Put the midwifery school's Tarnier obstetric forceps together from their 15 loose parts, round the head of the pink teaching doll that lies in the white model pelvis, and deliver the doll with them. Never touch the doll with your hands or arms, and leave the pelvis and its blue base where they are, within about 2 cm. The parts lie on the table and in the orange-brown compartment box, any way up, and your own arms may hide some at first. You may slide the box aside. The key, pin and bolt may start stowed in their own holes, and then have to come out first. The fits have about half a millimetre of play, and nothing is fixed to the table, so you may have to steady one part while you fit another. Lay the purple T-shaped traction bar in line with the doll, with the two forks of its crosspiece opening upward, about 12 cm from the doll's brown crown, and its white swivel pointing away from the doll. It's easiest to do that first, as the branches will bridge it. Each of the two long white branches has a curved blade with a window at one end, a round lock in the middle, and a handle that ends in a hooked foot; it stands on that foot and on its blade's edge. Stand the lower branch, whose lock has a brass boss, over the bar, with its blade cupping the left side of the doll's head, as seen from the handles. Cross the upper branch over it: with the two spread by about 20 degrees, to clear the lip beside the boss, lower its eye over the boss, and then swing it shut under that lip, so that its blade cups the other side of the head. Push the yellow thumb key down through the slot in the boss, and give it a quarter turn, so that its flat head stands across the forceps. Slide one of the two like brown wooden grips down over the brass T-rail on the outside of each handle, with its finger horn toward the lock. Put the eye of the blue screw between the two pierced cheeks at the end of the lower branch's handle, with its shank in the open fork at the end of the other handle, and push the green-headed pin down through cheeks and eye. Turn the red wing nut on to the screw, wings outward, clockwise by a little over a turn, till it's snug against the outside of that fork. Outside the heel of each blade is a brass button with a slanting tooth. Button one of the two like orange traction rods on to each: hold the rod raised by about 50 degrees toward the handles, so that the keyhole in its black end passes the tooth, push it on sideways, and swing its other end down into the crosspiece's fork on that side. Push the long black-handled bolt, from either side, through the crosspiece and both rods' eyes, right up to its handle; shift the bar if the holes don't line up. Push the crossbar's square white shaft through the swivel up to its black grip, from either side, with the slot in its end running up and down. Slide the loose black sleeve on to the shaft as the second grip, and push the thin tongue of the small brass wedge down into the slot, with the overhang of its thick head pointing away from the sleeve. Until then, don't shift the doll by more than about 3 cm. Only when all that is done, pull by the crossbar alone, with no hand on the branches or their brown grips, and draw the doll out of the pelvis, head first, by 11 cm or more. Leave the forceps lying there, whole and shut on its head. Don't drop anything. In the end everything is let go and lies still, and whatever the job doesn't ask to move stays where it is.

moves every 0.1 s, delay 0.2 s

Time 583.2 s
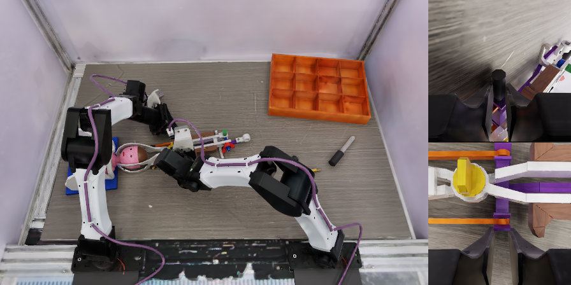C561 R472737365482563575597500523018 L470738392572568516566427515014

L500500493500500503500
L499500493500500504500
L499500493500500504500
L499500494500500503500
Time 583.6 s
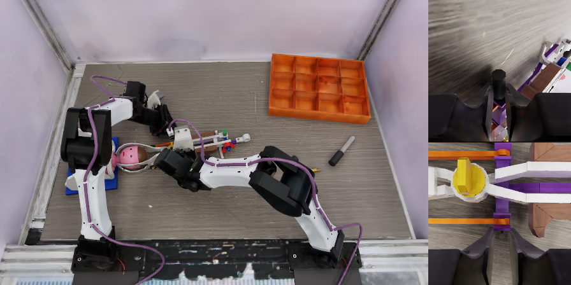C561 R472737365482563575597500523018 L470738392572568516566427515014

L499500497
L499500497
L499500497
L499500497
